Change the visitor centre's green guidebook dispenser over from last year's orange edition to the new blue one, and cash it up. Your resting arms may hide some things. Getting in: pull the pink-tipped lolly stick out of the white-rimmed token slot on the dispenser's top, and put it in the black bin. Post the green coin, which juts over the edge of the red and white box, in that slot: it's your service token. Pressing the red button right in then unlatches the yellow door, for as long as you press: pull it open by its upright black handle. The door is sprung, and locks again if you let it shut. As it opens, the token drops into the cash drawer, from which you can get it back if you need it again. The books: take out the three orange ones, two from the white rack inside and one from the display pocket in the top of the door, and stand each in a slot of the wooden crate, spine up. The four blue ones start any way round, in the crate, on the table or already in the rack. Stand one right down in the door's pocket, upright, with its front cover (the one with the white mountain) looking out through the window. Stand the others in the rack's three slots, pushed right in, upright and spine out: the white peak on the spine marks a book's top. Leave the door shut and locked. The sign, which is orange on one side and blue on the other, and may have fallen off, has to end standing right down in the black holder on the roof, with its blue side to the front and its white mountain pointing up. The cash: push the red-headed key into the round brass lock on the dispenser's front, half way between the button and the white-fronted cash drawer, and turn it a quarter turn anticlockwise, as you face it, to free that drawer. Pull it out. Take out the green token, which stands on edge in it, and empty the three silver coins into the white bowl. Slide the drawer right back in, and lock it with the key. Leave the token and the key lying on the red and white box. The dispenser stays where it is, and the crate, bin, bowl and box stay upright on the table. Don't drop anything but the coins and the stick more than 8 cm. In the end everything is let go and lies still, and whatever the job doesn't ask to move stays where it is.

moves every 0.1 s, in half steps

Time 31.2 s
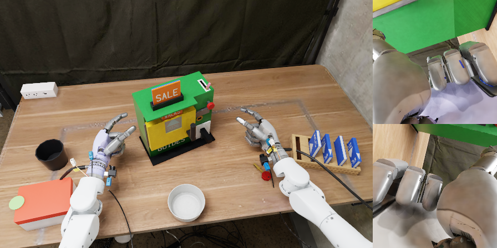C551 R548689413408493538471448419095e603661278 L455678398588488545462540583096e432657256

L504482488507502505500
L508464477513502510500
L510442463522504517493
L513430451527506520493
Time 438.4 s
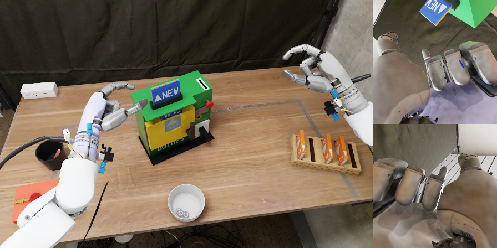C551 R565614395404517522490551414027e638622289 L469624377582525551446505584057e402627239

hold
hold
hold
hold
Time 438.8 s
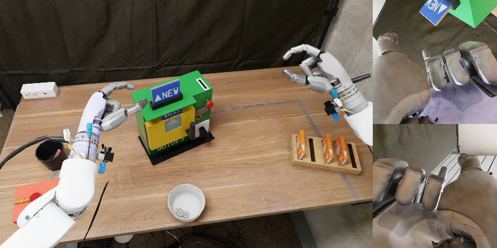C551 R565614395404517522490551414027e638622289 L469624377582525551446505584057e402627239

done
